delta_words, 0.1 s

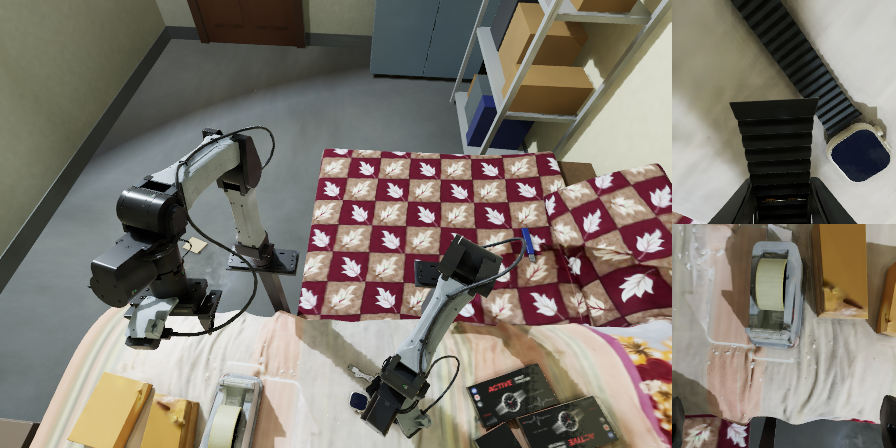R -279 619 181, 0 89 -45, -100 1 2, 97. L 126 930 111, 0 100 0, -83 0 -56, 26. Camera 1025, 0 84 55, 100 0 0

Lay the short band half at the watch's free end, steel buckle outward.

L left 66 down 12 away 9 tipaway 3 ccw 18 tipleft 1 close 14
